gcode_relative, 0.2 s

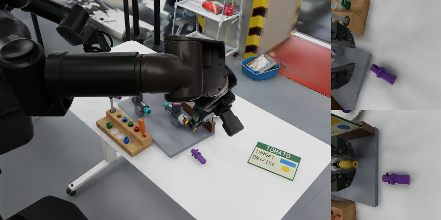R 499 -240 83, 5 41 -91, -99 13 0, 17. L 435 123 65, 10 -41 -91, 97 25 0, 34. Camera -183 -805 890, 53 56 -64, 73 -69 1

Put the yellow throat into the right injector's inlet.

T1 G91 G1 X0.4 Y4.4 Z-0.4 A0.0 B0.0 C0.0 S0.0
T2 G91 G1 X0.0 Y0.0 Z0.0 A0.0 B0.0 C0.0 S34.9
